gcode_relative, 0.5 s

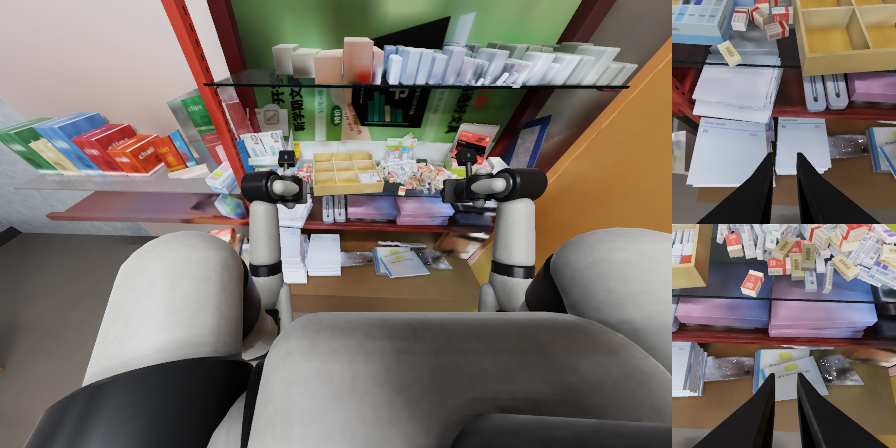R 548 -287 146, 76 0 -65, 0 -100 1, 15. L 549 191 144, 77 0 -64, 0 -100 0, 15. Base. Camera 63 60 512, 69 0 -72, 0 -100 0

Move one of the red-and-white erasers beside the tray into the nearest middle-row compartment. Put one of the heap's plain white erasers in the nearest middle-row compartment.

T1 G91 G1 X0.0 Y0.0 Z0.0 A0.0 B0.0 C0.0 S15.6
T2 G91 G1 X0.0 Y0.0 Z0.0 A0.0 B0.0 C0.0 S16.1
M100 (base) 23.6 5.0 -0.5
